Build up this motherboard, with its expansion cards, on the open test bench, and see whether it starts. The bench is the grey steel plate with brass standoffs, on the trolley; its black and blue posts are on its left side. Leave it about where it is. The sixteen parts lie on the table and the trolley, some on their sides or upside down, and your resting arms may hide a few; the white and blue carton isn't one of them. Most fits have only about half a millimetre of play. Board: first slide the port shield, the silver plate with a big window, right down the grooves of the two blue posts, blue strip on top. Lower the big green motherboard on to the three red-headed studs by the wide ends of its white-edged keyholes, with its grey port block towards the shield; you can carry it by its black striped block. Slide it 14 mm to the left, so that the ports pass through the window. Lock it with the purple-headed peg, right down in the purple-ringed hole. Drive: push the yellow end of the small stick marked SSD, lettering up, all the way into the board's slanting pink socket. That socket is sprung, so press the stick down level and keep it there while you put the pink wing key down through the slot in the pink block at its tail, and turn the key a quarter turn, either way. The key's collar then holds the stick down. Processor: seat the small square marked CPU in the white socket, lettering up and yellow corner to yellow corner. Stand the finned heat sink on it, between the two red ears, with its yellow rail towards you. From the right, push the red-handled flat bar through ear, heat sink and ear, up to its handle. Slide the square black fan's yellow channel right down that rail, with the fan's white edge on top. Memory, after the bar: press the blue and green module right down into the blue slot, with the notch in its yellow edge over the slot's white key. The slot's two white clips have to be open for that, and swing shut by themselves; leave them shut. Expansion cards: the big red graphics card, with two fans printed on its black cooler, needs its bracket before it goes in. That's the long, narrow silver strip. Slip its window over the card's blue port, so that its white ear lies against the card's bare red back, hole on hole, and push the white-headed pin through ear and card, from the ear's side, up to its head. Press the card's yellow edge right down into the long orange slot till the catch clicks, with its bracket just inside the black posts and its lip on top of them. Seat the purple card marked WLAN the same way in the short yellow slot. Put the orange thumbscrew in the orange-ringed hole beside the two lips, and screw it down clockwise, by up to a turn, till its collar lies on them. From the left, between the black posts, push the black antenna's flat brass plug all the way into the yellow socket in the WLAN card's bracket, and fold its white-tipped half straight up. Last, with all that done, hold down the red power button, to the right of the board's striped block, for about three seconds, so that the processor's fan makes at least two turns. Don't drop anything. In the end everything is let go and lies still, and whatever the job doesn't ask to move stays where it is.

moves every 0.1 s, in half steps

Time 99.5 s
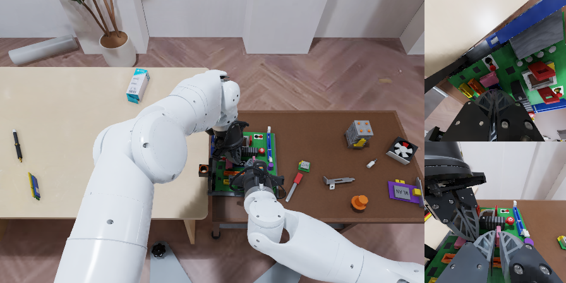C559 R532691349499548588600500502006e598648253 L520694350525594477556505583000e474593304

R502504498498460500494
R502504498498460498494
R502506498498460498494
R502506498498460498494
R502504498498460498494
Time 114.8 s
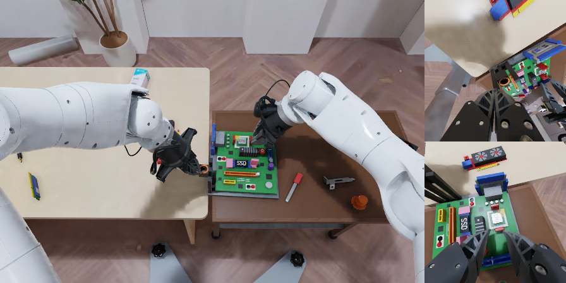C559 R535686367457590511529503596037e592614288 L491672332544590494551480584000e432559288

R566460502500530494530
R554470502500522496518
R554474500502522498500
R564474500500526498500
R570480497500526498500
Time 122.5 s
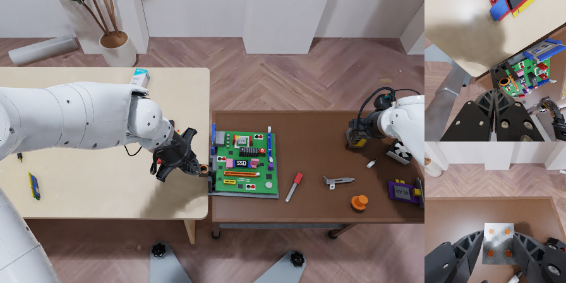C559 R619688375502587550600500497046e619608268 L491672332544590494551480584000e432559288

R498504496
R498482496
R498462498
R478438501
R461416511506502500490
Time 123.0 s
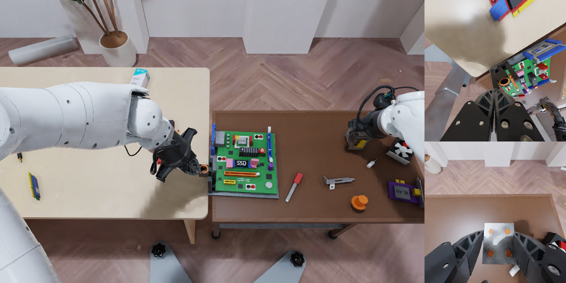C559 R615684372502588547600500497046e621607267 L491672332544590494551480584000e432559288

R441424514508500501490
R437442512506500500490
R434452508
R457462511
R455466513
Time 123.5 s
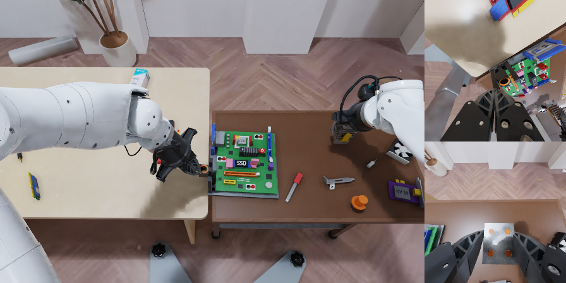C559 R601676372502588548600500497046e620606268 L491672332544590494551480584000e432559288

R447466510e493482515
R425460511506500502490e489480521
R455466511
R457470511
R445470510
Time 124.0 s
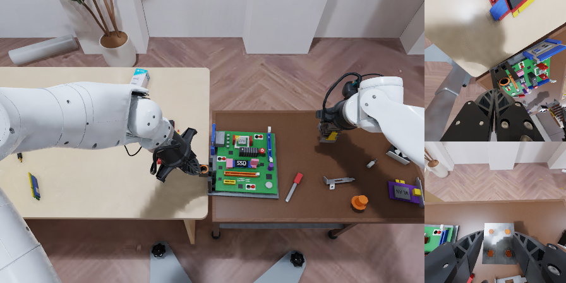C559 R588673371502588548600500495046e618604271 L491672332544590494551480584000e432559288

R422466509
R453468511
R455472511
R445472510506504500490
R422468509
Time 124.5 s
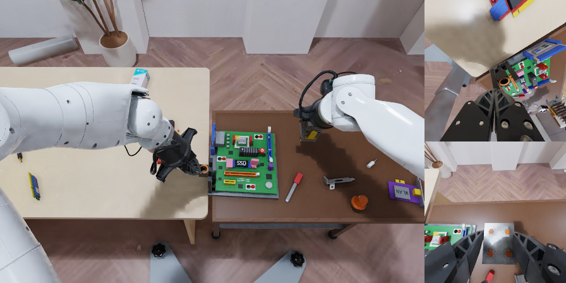C559 R572670371502588548600500495046e614605276 L491672332544590494551480584000e432559288

R451472511
R455474511
R445474510
R424472509
R451474509
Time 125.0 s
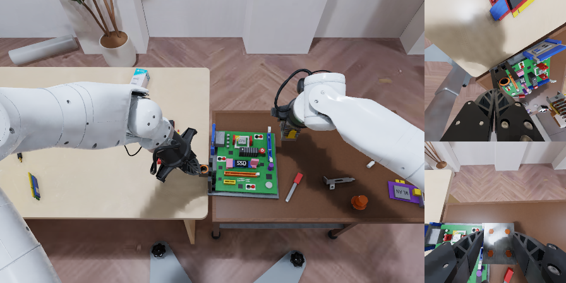C559 R557668370502588548600500495046e607606282 L491672332544590494551480584000e432559288

R453478509
R445478510
R424478507
R455480509
R455484509504502500490
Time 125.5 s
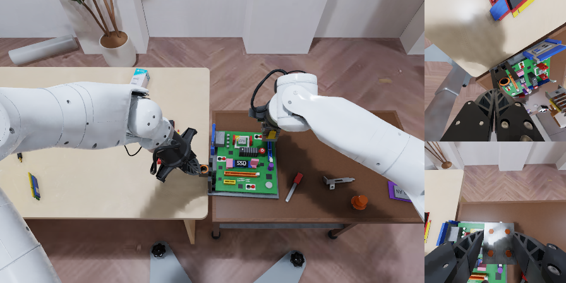C559 R544668370502587549600500495046e599607287 L491672332544590494551480584000e432559288

R447486510
R424488507
R455486509
R464498508502502500490
R466506508
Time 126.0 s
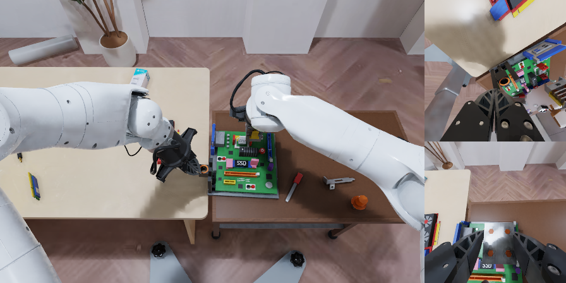C559 R531668370502587549600501494046e590608291 L491672332544590494551480584000e432559288

R460510505
R470510504502502498490
R480504505
R490506507
R503510508
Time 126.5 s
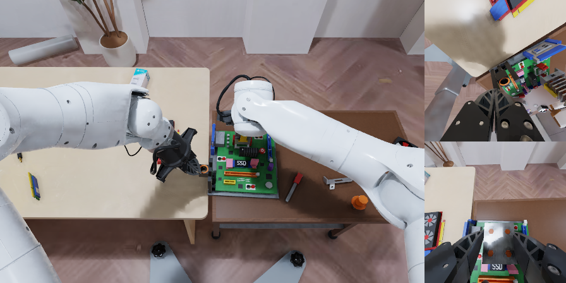C559 R524672370503587549600500494046e584609293 L491672332544590494551480584000e432559288

R504510506
R502508506
R503506508e500492502
R505506508e500490502
R505500508
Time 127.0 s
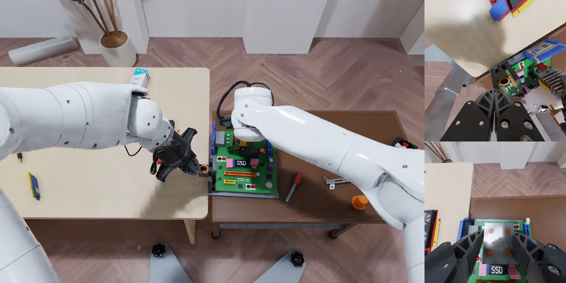C559 R525677370503587549600500494046e584610293 L491672332544590494551480584000e432559288

R503494508
R501490508
R501488508
R501488508
R501488508
R501488508
R503488508
R502490506
R502494504
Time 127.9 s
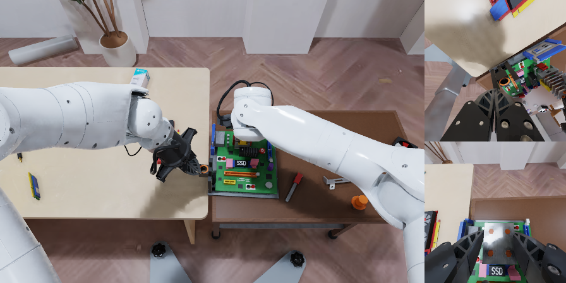C559 R525676370503587549600500494046e583610293 L491672332544590494551480584000e432559288

R502496504
hold
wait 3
R502502502
R502504502
hold
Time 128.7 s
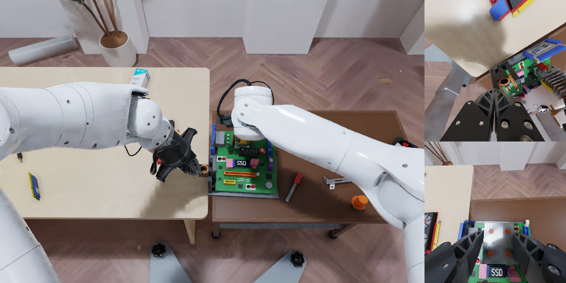C559 R525676371503587550600500493046e583609293 L491672332544590494551480584000e432559288

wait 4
R500504498
R500506498
R500508498
R500510498
R500512498
R500512496
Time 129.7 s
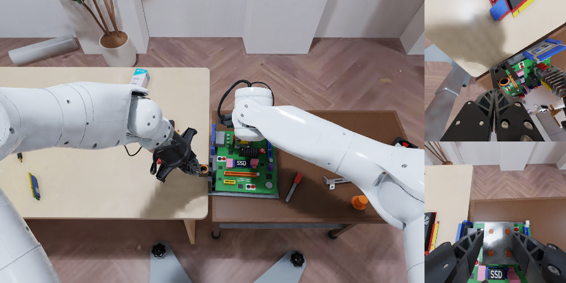C559 R525677371504587550600500494046e583610293 L491672332544590494551480584000e432559288

R500510496
R498510496
R498508496
R500506496
R500506496
R498506498
R498504496
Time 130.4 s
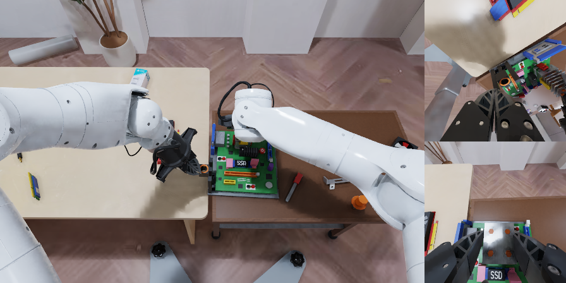C559 R525678371503587550600500494046e583610293 L491672332544590494551480584000e432559288

R500504498
R500508498
R498514500
R500512500
R500512500
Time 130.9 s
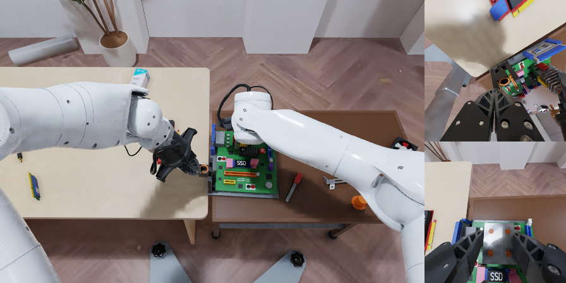C559 R525680371503587550600500494046e583611292 L491672332544590494551480584000e432559288

R500512500
R500508500
hold
hold
hold
